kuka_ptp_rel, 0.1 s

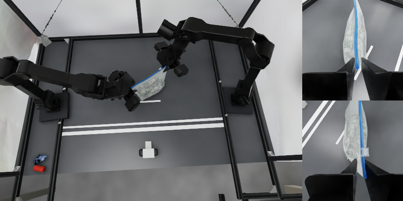R joints -22 104 88 -60 -24 -56, 119 -94 148, -25 39 -89, 85 53 -1, 7. L joints -12 96 65 -23 -25 -30, 28 49 136, 36 -57 -74, -85 -53 1, 8. Camera -289 -30 876, 33 0 -94, -3 -100 -2

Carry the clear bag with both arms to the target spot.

R: PTP_REL {A1 0.07, A2 -0.06, A3 0.74, A4 -0.76, A5 0.02, A6 0.06}
R: GRIP(0.0)
L: PTP_REL {A1 0.01, A2 -0.23, A3 0.64, A4 -0.88, A5 0.00, A6 -0.01}
L: GRIP(0.0)
